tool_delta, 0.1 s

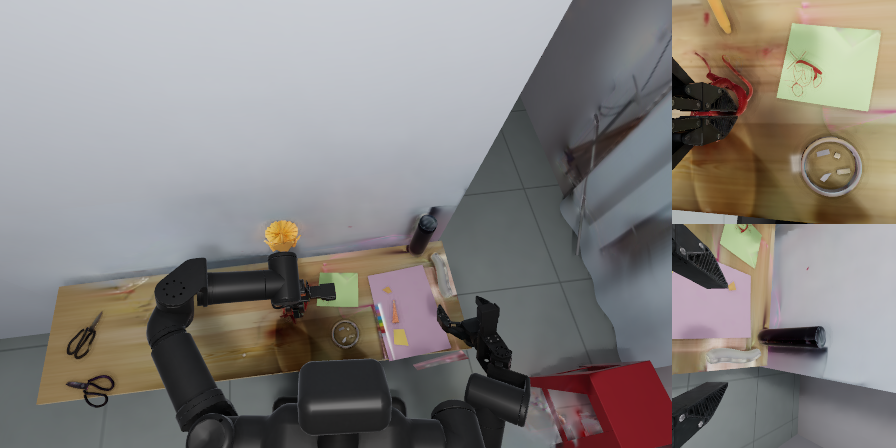R 340 1134 307, -19 57 80, 98 1 22, 108. L -136 1290 310, 1 100 -1, 13 -1 -99, 7. Camera 1353, -1 90 44, 100 1 0

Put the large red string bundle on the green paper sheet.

L550484499501499528493
